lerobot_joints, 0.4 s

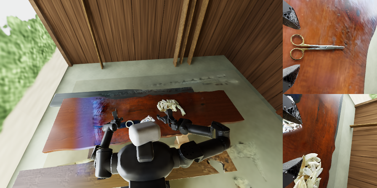R joints -85 -78 118 -129 -83 -2 -35, 481 -220 218, 80 25 -55, 29 -96 0, 79. L joints -17 23 -17 -83 53 42 37, 564 281 9, 64 14 -76, 21 -98 0, 82. Camera -124 19 1306, 63 -4 -78, -8 -100 -2
{"right_j1.pos": -85.1, "right_j2.pos": -78.1, "right_j3.pos": 118.4, "right_j4.pos": -129.1, "right_j5.pos": -83.0, "right_j6.pos": -2.0, "right_j7.pos": -35.0, "right_grip.pos": 86, "left_j1.pos": -17.4, "left_j2.pos": 22.8, "left_j3.pos": -17.4, "left_j4.pos": -82.9, "left_j5.pos": 53.2, "left_j6.pos": 42.1, "left_j7.pos": 37.1, "left_grip.pos": 88}

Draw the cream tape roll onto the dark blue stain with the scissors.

{"right_j1.pos": -85.1, "right_j2.pos": -78.1, "right_j3.pos": 118.4, "right_j4.pos": -129.1, "right_j5.pos": -83.0, "right_j6.pos": -2.0, "right_j7.pos": -35.0, "right_grip.pos": 86, "left_j1.pos": -17.1, "left_j2.pos": 23.3, "left_j3.pos": -16.7, "left_j4.pos": -84.8, "left_j5.pos": 54.5, "left_j6.pos": 43.6, "left_j7.pos": 38.3, "left_grip.pos": 89}
